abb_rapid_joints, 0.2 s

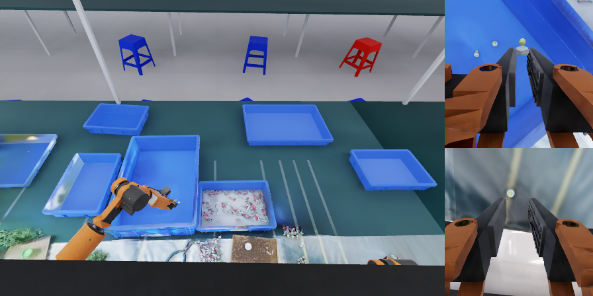R joints 81 -73 -87 -100 17 91 -11, 179 -387 74, 1 0 -100, 20 -98 0, 23. L joints -91 -90 124 -103 -3 80 3, 471 193 154, 32 -26 -91, -61 -79 1, 10. Torso joints 160. Base. Camera 52 -2 971, 67 -1 -74, 1 -100 2
T_ROB_R: MoveAbsJ [81.1,-72.9,-87.4,-100.1,17.3,91.1,-11.2], vmax, fine, tool0;
T_ROB_R: g_MoveTo 23.0;
T_ROB_L: MoveAbsJ [-91.5,-89.8,124.4,-102.6,-3.1,79.6,3.0], vmax, fine, tool0;
T_ROB_L: g_MoveTo 10.3;
Set_torso [159.6];
Set_base [0.0,0.0,0.0];

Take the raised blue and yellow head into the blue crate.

T_ROB_R: MoveAbsJ [81.3,-73.6,-88.4,-96.4,16.5,87.5,-11.2], vmax, fine, tool0;
T_ROB_R: g_MoveTo 24.0;
T_ROB_L: MoveAbsJ [-94.0,-90.2,122.5,-95.3,-3.0,76.2,2.4], vmax, fine, tool0;
T_ROB_L: g_MoveTo 0.0;
